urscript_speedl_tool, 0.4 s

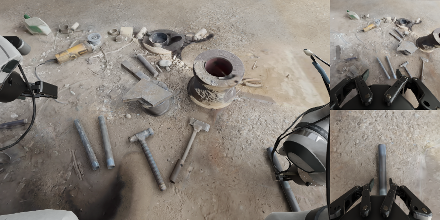R 442 820 263, -2 97 23, 100 0 8, 55. L -359 436 371, 2 87 49, 100 -2 -1, 89. Camera 845, -2 81 59, 100 2 0

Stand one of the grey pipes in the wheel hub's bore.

speedl(in_tool([-0.001, 0.001, 0.012, 0.01, 0.00, -0.02]), a=5) # right
rq_move(210) # right
speedl(in_tool([0.000, 0.000, 0.000, 0.00, 0.00, 0.00]), a=5) # left
rq_move(0) # left
